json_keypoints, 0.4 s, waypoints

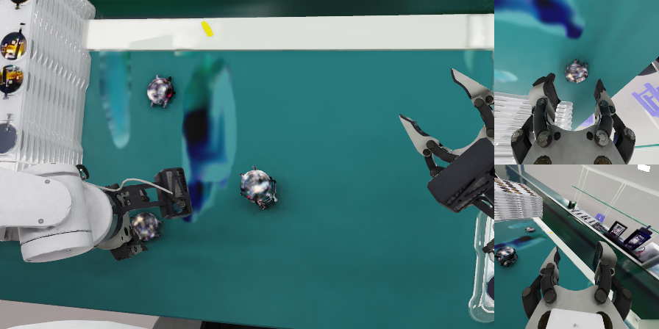R 377 -253 252, 73 68 -1, 64 -68 36, 66. L 220 157 46, 0 0 -100, -95 -32 0, 65. Camera 199 -178 859, 15 20 -97, 8 -98 -19
{"right": {"points": [289.3, -334.8, 252.8, 350.1, -224.0, 236.5, 404.5, -282.4, 267.5]}, "left": {"points": [219.7, 157.0, 166.1, 179.9, 143.2, 46.0, 260.1, 170.5, 46.2]}}

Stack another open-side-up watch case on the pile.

{"right": {"points": [289.6, -334.8, 252.9, 350.2, -223.9, 236.5, 404.9, -282.6, 267.8]}, "left": {"points": [220.2, 157.0, 134.7, 179.6, 143.0, 14.6, 261.1, 170.9, 14.8]}}
